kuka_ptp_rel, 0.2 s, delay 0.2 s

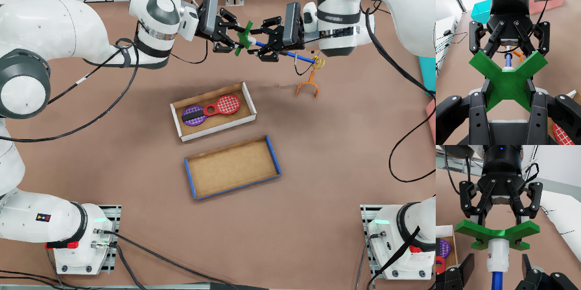R joints 7 24 26 -113 99 145 -148, 570 -49 236, 22 89 -39, 97 -14 22, 66. L joints -6 34 -33 -98 -68 144 128, 570 -20 255, 0 -88 -47, -97 12 -22, 50. Camera -65 22 1036, 33 4 -94, 1 -100 -4

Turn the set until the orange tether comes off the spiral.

R: PTP_REL {A1 0.00, A2 0.07, A3 -0.04, A4 0.04, A5 0.02, A6 -0.10, A7 -0.19}
R: GRIP(7.7)
L: GRIP(9.9)
